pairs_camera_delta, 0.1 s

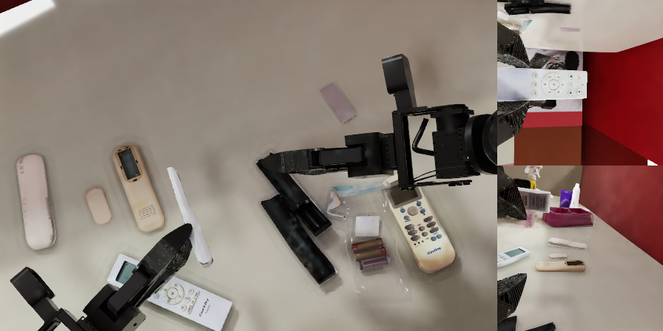R 31 2 1062, -91 10 39, 40 3 92, 67. L -76 89 1002, 67 -72 20, 0 -27 -96, 40. Camera 1181, 0 -27 -96

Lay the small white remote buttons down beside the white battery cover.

R: position x=-19 y=+21 z=-17 rotation rx=-4.8 ry=-7.7 rz=+3.2 grip=+1 | L: position x=+0 y=+0 z=+0 rotation rx=+0.0 ry=-0.1 rz=-0.1 grip=-40
